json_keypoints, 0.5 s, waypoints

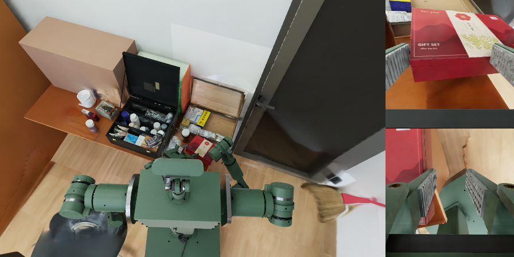R 324 -212 91, 11 0 -99, -55 -83 -6, 37. L 379 -47 98, 52 -65 -56, -65 -72 23, 85. Camera -178 -44 1395, 48 0 -88, 3 -100 2
{"right": {"points": [310.6, -212.5, 210.7, 339.7, -188.8, 93.2, 308.1, -236.2, 89.6]}, "left": {"points": [316.9, 30.7, 165.5, 345.0, -84.9, 110.6, 413.5, -8.9, 86.3]}}

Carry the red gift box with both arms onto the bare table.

{"right": {"points": [290.3, -175.8, 180.2, 320.5, -150.3, 63.0, 287.3, -200.1, 58.9]}, "left": {"points": [296.0, 64.3, 135.0, 323.4, -51.9, 81.0, 392.3, 23.6, 56.1]}}
